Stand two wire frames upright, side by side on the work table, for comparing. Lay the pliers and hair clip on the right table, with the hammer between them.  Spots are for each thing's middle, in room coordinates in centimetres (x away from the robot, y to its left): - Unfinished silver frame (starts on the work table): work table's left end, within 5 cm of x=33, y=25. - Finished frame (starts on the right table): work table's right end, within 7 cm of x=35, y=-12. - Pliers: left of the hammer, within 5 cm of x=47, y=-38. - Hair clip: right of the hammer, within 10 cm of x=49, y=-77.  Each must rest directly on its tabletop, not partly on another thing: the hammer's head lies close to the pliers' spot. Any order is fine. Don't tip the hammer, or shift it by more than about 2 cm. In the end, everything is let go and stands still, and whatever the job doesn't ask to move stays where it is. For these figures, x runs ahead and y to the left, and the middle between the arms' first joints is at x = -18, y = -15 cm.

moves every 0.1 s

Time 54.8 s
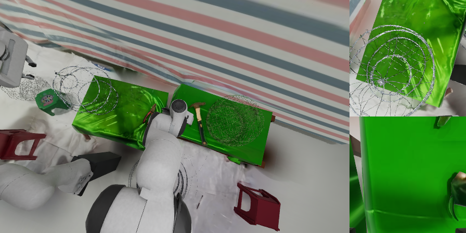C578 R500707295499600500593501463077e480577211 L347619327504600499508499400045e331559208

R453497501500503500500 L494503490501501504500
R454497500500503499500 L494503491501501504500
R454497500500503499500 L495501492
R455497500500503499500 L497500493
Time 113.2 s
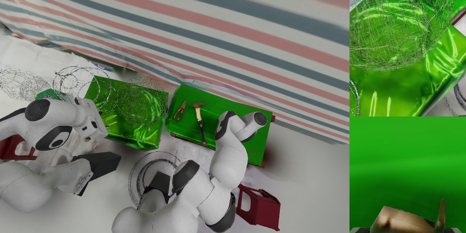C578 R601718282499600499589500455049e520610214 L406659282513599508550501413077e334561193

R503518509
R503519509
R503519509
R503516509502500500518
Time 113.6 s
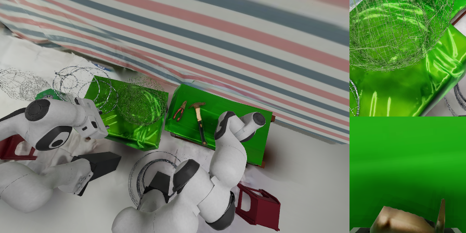C578 R600721282499600498589500455050e521612214 L406659282513599508550501413077e334561193

R503514509502500500518
R504511509502500499514
R504510509
R504510509
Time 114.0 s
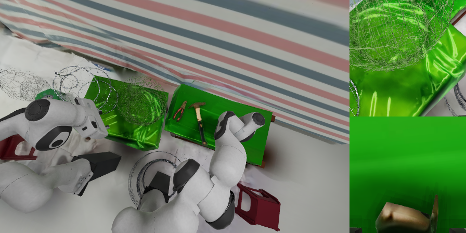C578 R601722282499600498589500455067e521613214 L406659282513599508550501413077e334561193

R503510509
R503510509
R502509507
R501505505
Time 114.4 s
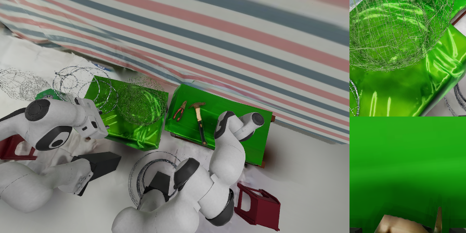C578 R601724283499600500589501455067e522615215 L406659282513599508550501413077e334561193

R500501503
R500498501
R500497500
R499498498
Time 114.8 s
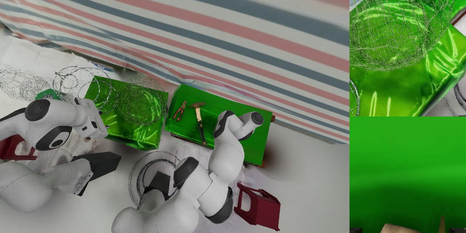C578 R602724285500600500589500455067e521616216 L406659282513599508550501413077e334561193

R499499498
R499499498
R498499498
R498499498
R498499498
R498499498
R498491498
R498482498
R497465497
R496450495
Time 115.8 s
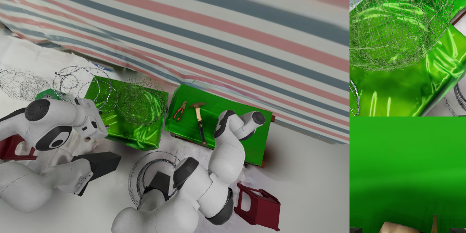C578 R603720285501600501589500455067e521614215 L406659282513599508550501413077e334561193

R490439486
R485434477
R480438470
R477444465498500502500
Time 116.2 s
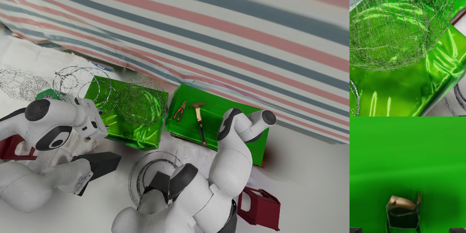C578 R602703282501600501589500455067e517602211 L406659282513599508550501413077e334561193

R478458469498499502500
R480469474
R485483482
R490492488
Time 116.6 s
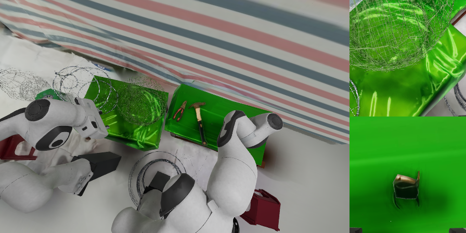C578 R598693276500600501589500455067e513592207 L406659282513599508550501413077e334561193

R493498492
R496500495
R497499496
R498498497
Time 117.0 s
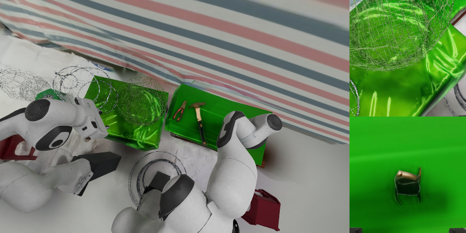C578 R597693275499600501589501455067e512591206 L406659282513599508550501413077e334561193

R498497497
R498497497
R498497497
R499498498
hold
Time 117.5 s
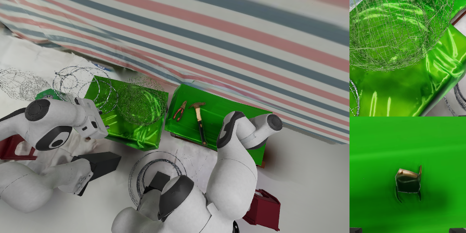C578 R596693274499600500590501455067e512590206 L406659282513599508550501413077e334561193

hold
hold
hold
hold
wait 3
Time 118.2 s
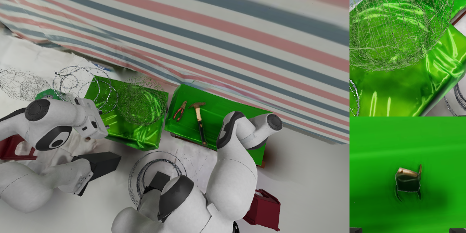C578 R596693274499600499590500456067e512590206 L406659282513599508550501413077e334561193

hold
hold
hold
hold
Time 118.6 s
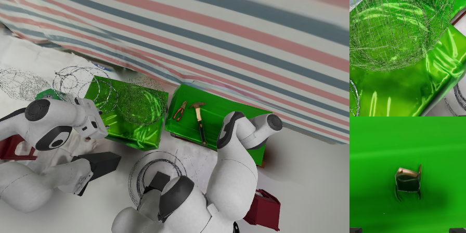C578 R596693274499600500590501456067e512590206 L406659282513599508550501413077e334561193

hold
hold
hold
hold
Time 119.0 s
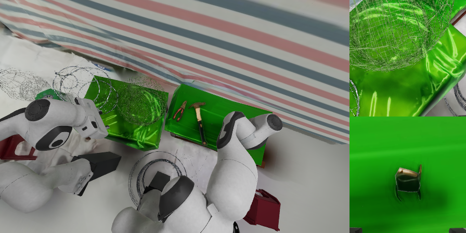C578 R596693274499600500590501456067e512590206 L406659282513599508550501413077e334561193

done
